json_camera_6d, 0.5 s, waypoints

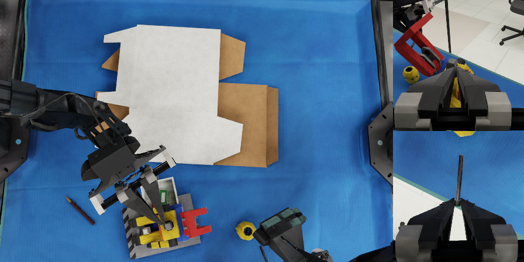R 149 279 660, -20 29 94, 88 -37 31, 6. L -65 148 597, 53 85 5, -84 53 -12, 0. Camera 789, 2 -20 -98
{"right": {"position": [0.149, 0.279, 0.660], "rotation": [-0.436, -0.882, 0.179, 0.877, -0.371, 0.306], "gripper": 0.006}, "left": {"position": [-0.065, 0.148, 0.597], "rotation": [0.132, -0.018, -0.991, -0.840, 0.529, -0.121], "gripper": 0.000}}

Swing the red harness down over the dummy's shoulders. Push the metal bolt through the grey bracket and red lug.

{"right": {"position": [0.090, 0.269, 0.624], "rotation": [-0.397, -0.899, 0.183, 0.857, -0.292, 0.424], "gripper": 0.000}, "left": {"position": [-0.066, 0.148, 0.598], "rotation": [0.133, -0.018, -0.991, -0.840, 0.528, -0.123], "gripper": 0.000}}
